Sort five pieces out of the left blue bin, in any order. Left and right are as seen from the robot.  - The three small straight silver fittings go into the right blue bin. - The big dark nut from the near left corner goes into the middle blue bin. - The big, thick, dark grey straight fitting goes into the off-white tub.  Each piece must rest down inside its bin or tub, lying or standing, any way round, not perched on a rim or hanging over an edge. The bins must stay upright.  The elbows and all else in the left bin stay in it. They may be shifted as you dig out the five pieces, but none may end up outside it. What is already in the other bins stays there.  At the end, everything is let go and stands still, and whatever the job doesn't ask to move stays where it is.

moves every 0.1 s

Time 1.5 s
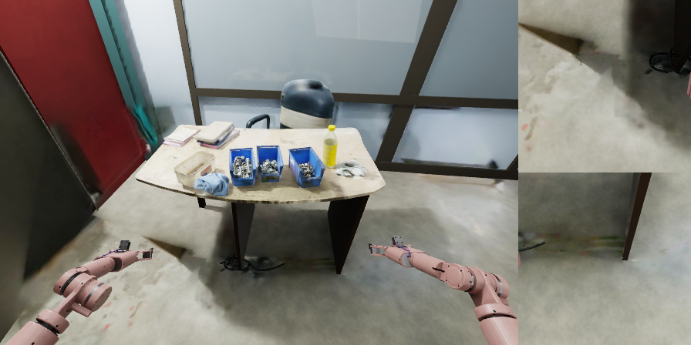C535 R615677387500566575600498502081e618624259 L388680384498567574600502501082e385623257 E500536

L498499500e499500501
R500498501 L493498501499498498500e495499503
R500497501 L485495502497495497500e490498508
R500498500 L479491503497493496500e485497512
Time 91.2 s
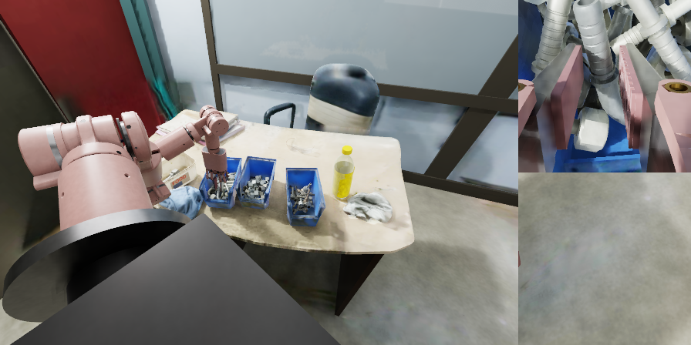C542 R684681260553566553572498430081e595628168 L458669415497600502596504473019e416606372 E544542

L507498498
L507498498
L507498498
L506499498
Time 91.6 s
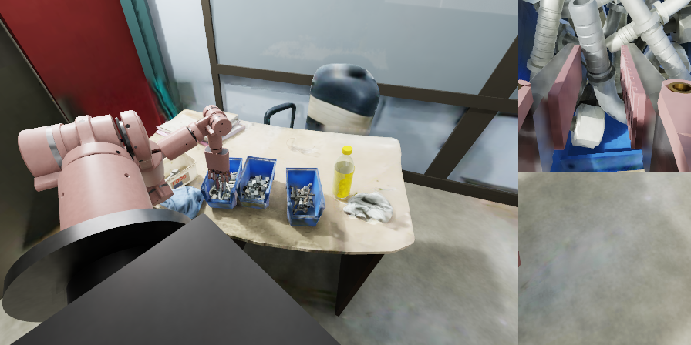C542 R684681260553566553572498430081e595628168 L460669414496600502597504474021e418606373 E544542

L505499499
L503499499
hold
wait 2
L499500501504497500500
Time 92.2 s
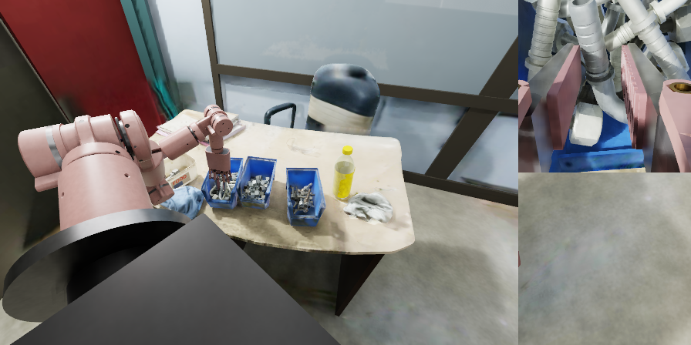C542 R684681260553566553572498430081e595628168 L461668414496600503597505475021e418606373 E544542

L498501502508494499500
L498501502509494498500
L500500502509493498500
L499501501505496500500
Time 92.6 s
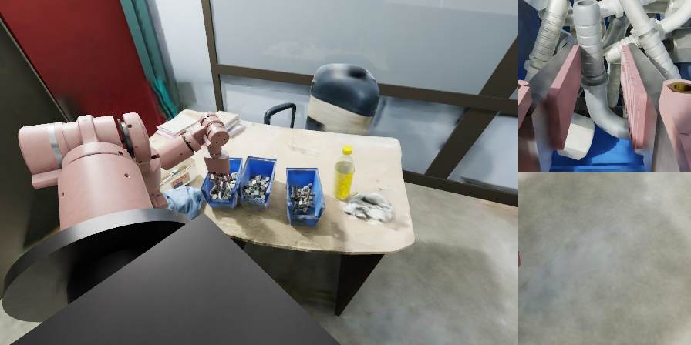C542 R684681260553566553572498430081e595628168 L461668415498599515599504484021e416610367 E544542

hold
hold
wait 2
L500501501
L500502502
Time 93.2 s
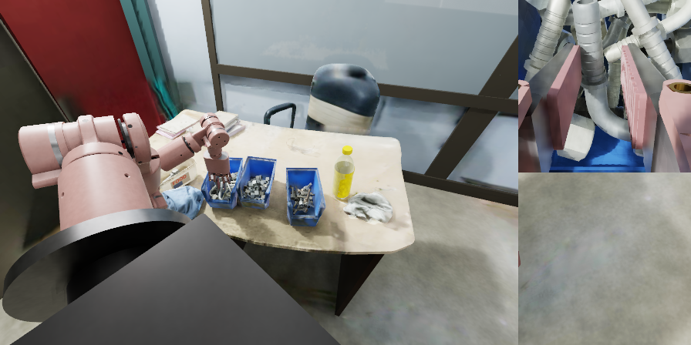C542 R684681260553566553572498430081e595628168 L461668415498599515599505485021e415610367 E544542

L500503502
L500503501
L500503500
L500503500
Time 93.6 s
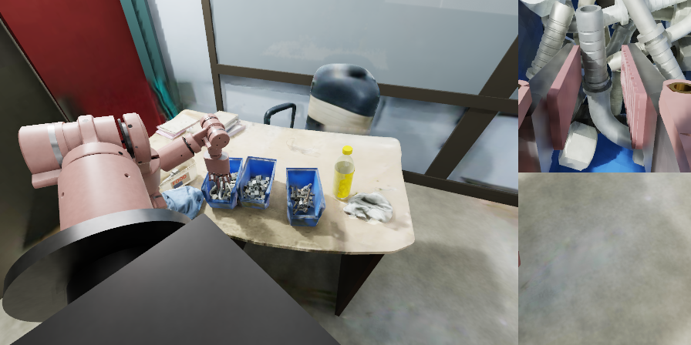C542 R684681261553566553572498430081e595628168 L461669416497599516599505485021e415610367 E544542

L500500500
L500500500
L500500499
L500499499
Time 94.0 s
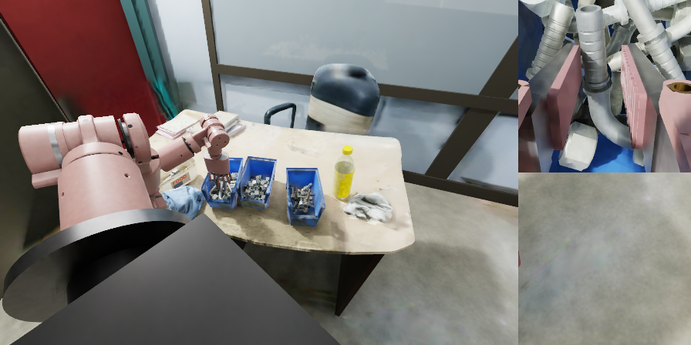C542 R684681260553566553572498430081e595628168 L461669416498599516599505485021e415610367 E544542

L499498500
L499499499
hold
L500500500
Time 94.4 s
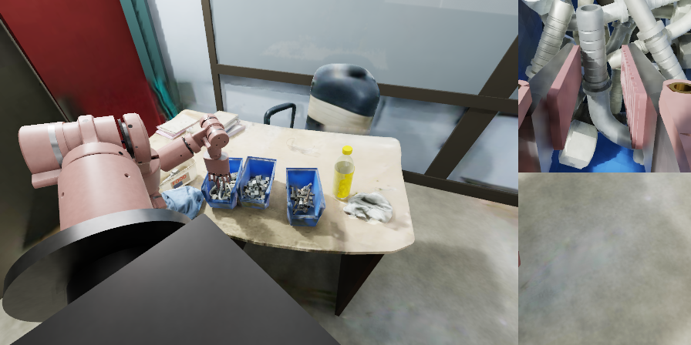C542 R684681260553566553572498430081e595628168 L461669416498599516599505485021e415610367 E544542

hold
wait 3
L499500501500500500479
L497500502500500500479
L497500500499500500489
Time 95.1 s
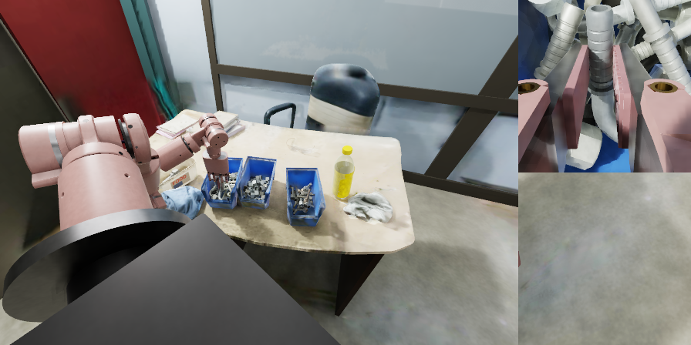C542 R684681260553566553572498430081e595628168 L460669416498599516599505485013e415610367 E544542

L499498499500500500489
L500499500500500500489
hold
hold
L500495500
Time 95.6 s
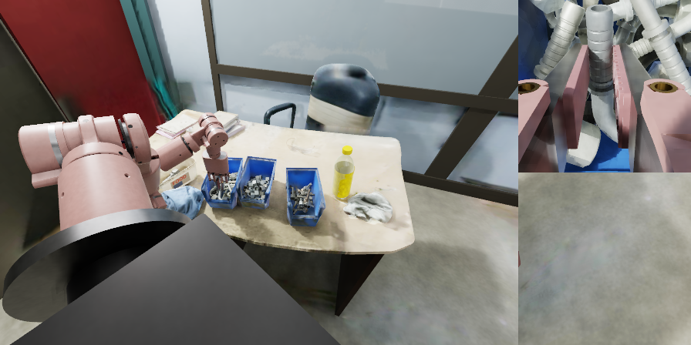C542 R684681260553566553572498430081e595628168 L460668415498599515599504485013e415610367 E544542

L500491500
L502493500500502500490
L503495501500503500490
L503497501500505500490
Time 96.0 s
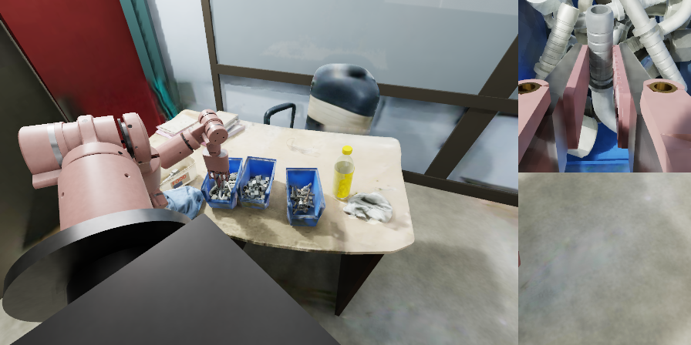C542 R684681260553566553572498430081e595628168 L461666415498599515598504482012e415609368 E544542

L504498501501506500490
L504499501500506500490
L503500501500506500490
L502502501500504500490
